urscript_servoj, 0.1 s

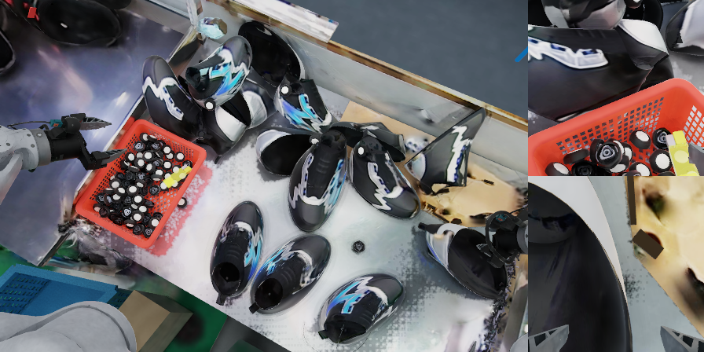R joints -3 -55 -49 -34 52 -6 56, 546 -379 83, 15 14 -98, 97 -20 12, 46. L joints 153 -23 -137 -82 -53 5 -51, 342 508 174, 69 -39 -61, -47 -88 3, 83. Camera 152 15 992, 31 16 -94, 45 -89 0
servoj([-0.0540, -0.9614, -0.8533, -0.5888, 0.9143, -0.0966, 0.9789]) # right
rq_move(113) # right
servoj([2.6657, -0.4073, -2.3893, -1.4291, -0.9208, 0.0951, -0.8987]) # left
rq_move(0) # left

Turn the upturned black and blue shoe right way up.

servoj([-0.1021, -0.9926, -0.8428, -0.5275, 0.9304, -0.1063, 0.9808]) # right
rq_move(116) # right
